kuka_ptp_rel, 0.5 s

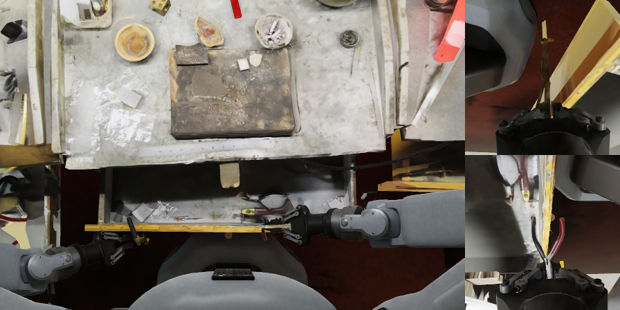R joints -145 -37 44 118 -140 -23 -4, 192 -79 -30, -3 79 -61, -100 -3 1, 8. L joints 162 21 -41 -102 145 29 12, 161 256 -146, 25 -62 -75, 93 37 1, 10. Camera 167 1 1112, 17 0 -98, 0 -100 0

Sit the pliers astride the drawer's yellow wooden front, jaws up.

R: PTP_REL {A1 -4.05, A2 -1.73, A3 1.80, A4 -2.71, A5 -0.44, A6 -0.91, A7 -1.58}
R: GRIP(0.0)
L: PTP_REL {A1 2.16, A2 1.81, A3 -1.44, A4 1.49, A5 -1.15, A6 0.78, A7 0.61}
L: GRIP(0.0)
